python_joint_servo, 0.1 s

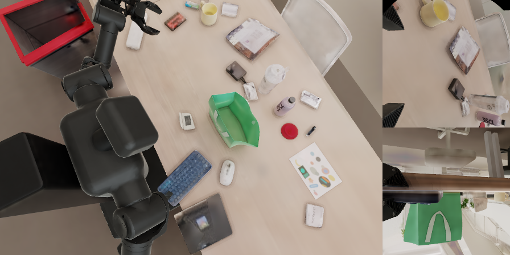R joints 39 -41 55 -81 58 28 -78, 56 -194 9, 90 43 0, 0 0 100, 16. L joints 1 28 51 -102 -17 31 -93, 381 549 218, 72 -39 -58, -50 -87 -3, 108. Camera 160 -222 1215, 11 23 -97, 90 -44 0
right.servo_j([0.679, -0.721, 0.953, -1.412, 1.007, 0.481, -1.369])
right.gripper.move(0.016)
left.servo_j([0.023, 0.485, 0.897, -1.782, -0.304, 0.546, -1.619])
left.gripper.move(0.108)

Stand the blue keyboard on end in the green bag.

right.servo_j([0.740, -0.782, 0.945, -1.537, 1.013, 0.537, -1.344])
right.gripper.move(0.000)
